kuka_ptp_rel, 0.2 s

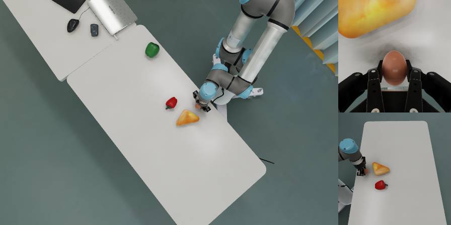R joints 143 -79 -132 -57 90 25, 326 205 23, 0 0 -100, 45 -89 0, 43. Camera 563 480 1413, -4 -18 -98, -99 14 1

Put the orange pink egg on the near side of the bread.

PTP_REL {A1 -0.01, A2 0.04, A3 -0.06, A4 0.07, A5 0.00, A6 0.00}
GRIP(64.0)
